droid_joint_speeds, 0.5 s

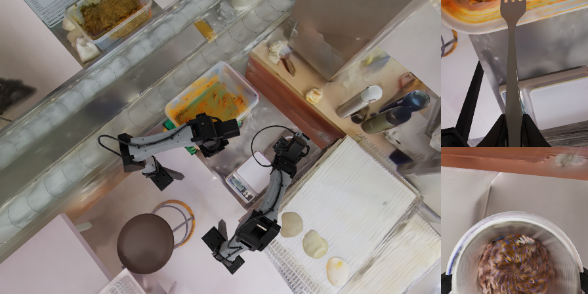R joints 16 123 97 -26 5 6, 543 -115 95, 61 8 -79, 14 -99 1, 77. L joints -27 97 99 -87 7 -105, 272 87 210, 3 -15 -99, 97 -21 6, 13. Camera 183 -34 1027, 13 14 -98, 74 -68 0

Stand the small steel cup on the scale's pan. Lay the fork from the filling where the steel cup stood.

[-0.01, 0.00, -0.01, 0.01, -0.01, -0.01, 0.31, -0.11, -0.07, 0.05, 0.00, -0.21, 0.01, 1.00]
